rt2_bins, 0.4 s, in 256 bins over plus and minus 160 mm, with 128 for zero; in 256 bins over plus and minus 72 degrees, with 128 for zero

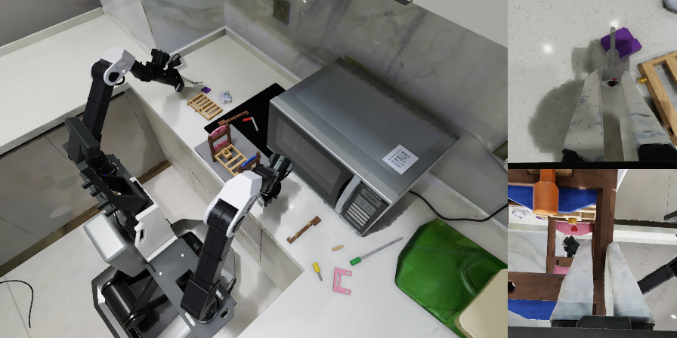R 352 -99 108, 1 78 -62, -100 1 -1, 14. L 521 451 46, 76 -26 -59, -34 -94 -2, 15. Camera 37 -514 989, 35 39 -85, 74 -67 0

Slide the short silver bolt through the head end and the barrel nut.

0 128 128 128 128 128 128 255 97 52 137 129 131 85 255
